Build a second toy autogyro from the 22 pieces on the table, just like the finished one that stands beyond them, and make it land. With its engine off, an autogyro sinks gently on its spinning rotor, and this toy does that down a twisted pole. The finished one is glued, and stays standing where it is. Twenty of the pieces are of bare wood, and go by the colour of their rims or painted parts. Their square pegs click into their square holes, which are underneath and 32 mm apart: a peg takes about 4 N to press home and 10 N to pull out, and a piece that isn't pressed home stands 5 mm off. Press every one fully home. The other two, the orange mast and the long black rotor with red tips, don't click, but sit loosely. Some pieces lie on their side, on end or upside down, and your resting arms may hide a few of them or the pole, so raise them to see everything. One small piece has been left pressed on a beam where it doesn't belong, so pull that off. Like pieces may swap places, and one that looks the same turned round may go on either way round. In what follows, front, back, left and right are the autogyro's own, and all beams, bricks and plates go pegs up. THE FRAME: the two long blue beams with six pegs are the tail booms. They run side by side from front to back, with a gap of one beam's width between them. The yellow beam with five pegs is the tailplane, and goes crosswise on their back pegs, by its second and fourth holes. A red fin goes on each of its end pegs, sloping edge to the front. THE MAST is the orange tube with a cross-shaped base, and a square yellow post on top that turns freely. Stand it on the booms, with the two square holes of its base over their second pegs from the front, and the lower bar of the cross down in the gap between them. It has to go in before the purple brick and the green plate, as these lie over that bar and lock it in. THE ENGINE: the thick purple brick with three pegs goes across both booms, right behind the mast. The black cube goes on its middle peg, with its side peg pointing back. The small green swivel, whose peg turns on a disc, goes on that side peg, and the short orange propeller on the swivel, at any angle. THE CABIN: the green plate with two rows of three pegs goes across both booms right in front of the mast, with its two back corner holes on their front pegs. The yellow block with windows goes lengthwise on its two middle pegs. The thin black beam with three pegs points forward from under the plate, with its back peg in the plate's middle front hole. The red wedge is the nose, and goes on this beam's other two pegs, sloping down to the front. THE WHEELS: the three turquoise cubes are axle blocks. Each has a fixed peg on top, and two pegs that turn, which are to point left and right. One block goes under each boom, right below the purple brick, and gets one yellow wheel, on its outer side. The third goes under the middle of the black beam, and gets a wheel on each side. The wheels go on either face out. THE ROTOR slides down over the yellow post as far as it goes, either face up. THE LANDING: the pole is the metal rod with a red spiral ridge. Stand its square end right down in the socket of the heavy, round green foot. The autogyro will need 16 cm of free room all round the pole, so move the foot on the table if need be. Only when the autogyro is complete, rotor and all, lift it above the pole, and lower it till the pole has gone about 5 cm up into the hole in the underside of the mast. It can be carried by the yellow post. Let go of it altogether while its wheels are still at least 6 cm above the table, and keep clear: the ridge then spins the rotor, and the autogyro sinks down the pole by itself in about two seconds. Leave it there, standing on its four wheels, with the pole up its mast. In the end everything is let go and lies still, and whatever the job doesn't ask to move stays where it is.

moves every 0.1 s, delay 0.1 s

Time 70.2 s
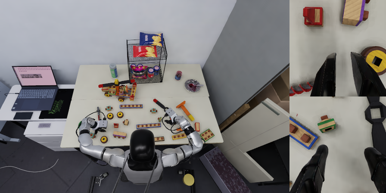C558 R548772369466584542573496568046e579725311 L433776347549587501502500400019e422720305

R481506506497486499500
R489503504499491499500
R490501504499493500500
R489501505500493500500
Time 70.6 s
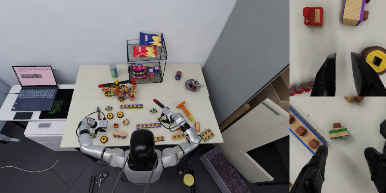C558 R542774370461586533562499578046e575726317 L433776347549587501502500400019e422720305

R488500506500493500500
R489500505500493500500
R490499505500494501500
R490499505500494501500
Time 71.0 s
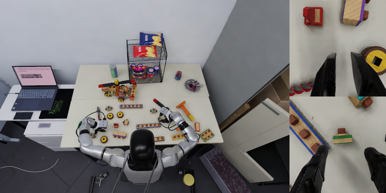C558 R539775371459586528556500583046e573726319 L433776347549587501502500400019e422720305

R489498505500494501500
R491498505500496500500
R494498504
R496497503
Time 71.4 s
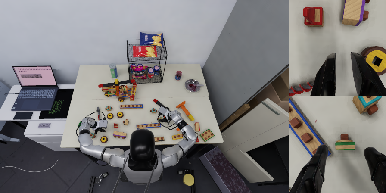C558 R537775372457587525551501586046e572726321 L433776347549587501502500400019e422720305

R497497502
R497497502
R496496502
R497497502
R498498501
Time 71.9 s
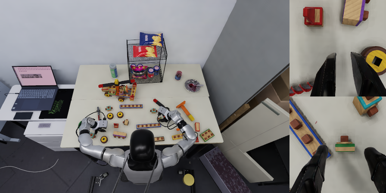C558 R536775372457587525551500586046e571726321 L433776347549587501502500400019e422720305

hold
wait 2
R497505502
R496511503
R496518504
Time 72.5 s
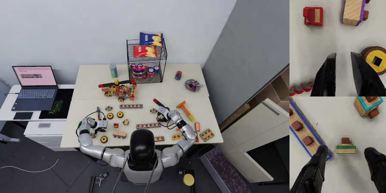C558 R535776373456586525550501586046e571727322 L433776347549587501502500400019e422720305

R498522504
R498521503
R499519503
R500515502
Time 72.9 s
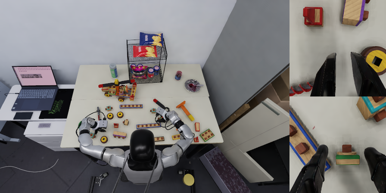C558 R533782374456586525550501586046e568730323 L433776347549587501502500400019e422720305

R500512501
R501508500
R502506499
R502504499500499500460
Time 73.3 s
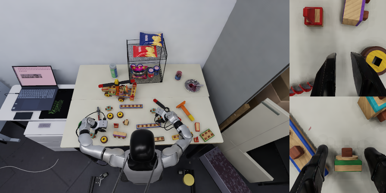C558 R532785375456586525551501586046e567732323 L433776347549587501502500400019e422720305

R501504498500499500460
R501504498500499500469
R501504498499500499470
R501503498499500499470
